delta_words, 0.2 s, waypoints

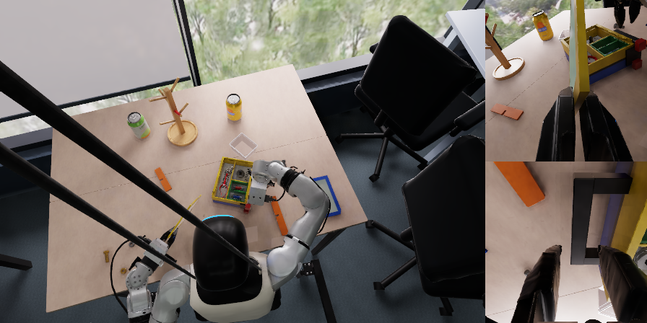R 46 959 405, 4 99 13, -98 1 21, 30. L -224 876 222, 48 19 86, 81 28 -51, 4. Camera 1041, -2 89 46, 100 2 0

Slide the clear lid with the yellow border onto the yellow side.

R right 0 close 1 L left 15 up 12 away 34 tipaway 12 ccw 2 tipleft 22 close 4
